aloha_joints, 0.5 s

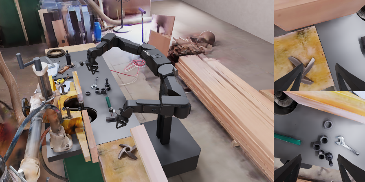R joints -100 44 94 -97 -95 -39 86, 602 -223 245, 13 3 -99, 25 -97 1, 68. L joints 71 -78 -71 100 89 5 -62, 556 409 186, 45 -19 -87, -30 -95 5, 62. Torso joints 100. Base. Camera 829 1560 1249, -27 -78 -56, -94 33 0
[1.246, -1.362, -1.238, 1.754, 1.560, 0.079, -1.086, 0.62, -1.754, 0.765, 1.633, -1.699, -1.663, -0.674, 1.500, 0.68, 0.100, 0.000, 0.000, 0.000]

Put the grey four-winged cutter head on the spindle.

[1.140, -1.476, -1.282, 1.631, 1.550, -0.287, -0.811, 0.74, -1.775, 0.784, 1.721, -1.733, -1.717, -0.723, 1.276, 0.67, 0.100, 0.000, 0.000, 0.002]
